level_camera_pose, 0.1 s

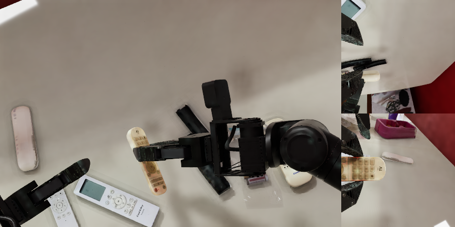R -56 1045 213, -80 60 11, 60 74 30, 44. L -173 1026 177, 62 54 57, 56 -81 16, 46. Camera 1181, 0 96 27, 100 0 0
R486761303420560511560574530044 L457756294562554557556419516046

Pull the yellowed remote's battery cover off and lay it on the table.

R487759302413548508548584524000 L460755292567542561543411514046
